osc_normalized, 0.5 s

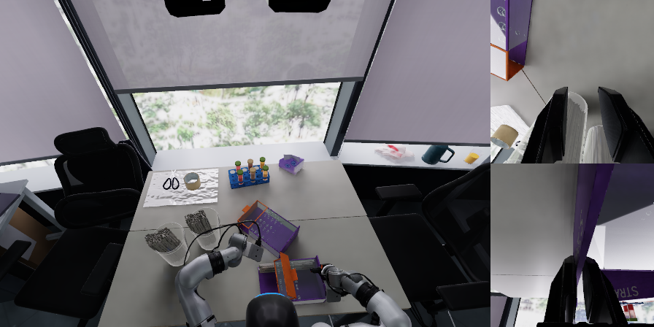R 256 -237 78, 46 2 -89, -2 100 1, 5. L 324 82 143, 27 2 -96, -90 37 -24, 24. Camera -48 46 1020, 69 -1 -72, -4 -100 -3

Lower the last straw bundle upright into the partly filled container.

[0.000, 0.000, 0.000, 0.000, 0.000, 0.000, 1.00, -0.107, -0.233, -0.216, -0.332, 0.264, 0.234, 0.38]
